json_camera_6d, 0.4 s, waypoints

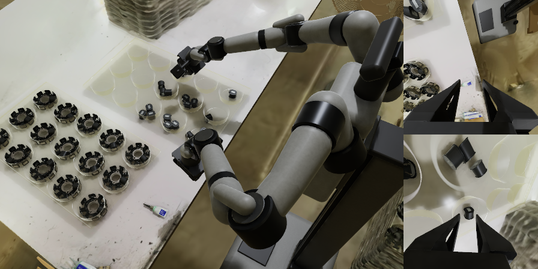R -72 -264 1471, -39 29 87, -69 -72 -7, 33. L -31 117 1101, -1 56 83, 68 61 -40, 45. Camera 1110, 0 -58 -82
{"right": {"position": [-0.072, -0.264, 1.471], "rotation": [-0.608, 0.632, -0.481, -0.690, -0.720, -0.074], "gripper": 0.033}, "left": {"position": [-0.031, 0.117, 1.101], "rotation": [0.732, -0.562, 0.385, 0.681, 0.611, -0.404], "gripper": 0.045}}

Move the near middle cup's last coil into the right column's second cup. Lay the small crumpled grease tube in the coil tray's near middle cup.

{"right": {"position": [-0.035, -0.238, 1.407], "rotation": [-0.686, 0.510, -0.520, -0.650, -0.750, 0.122], "gripper": 0.040}, "left": {"position": [-0.064, 0.143, 1.101], "rotation": [0.930, -0.301, 0.211, 0.367, 0.767, -0.527], "gripper": 0.046}}
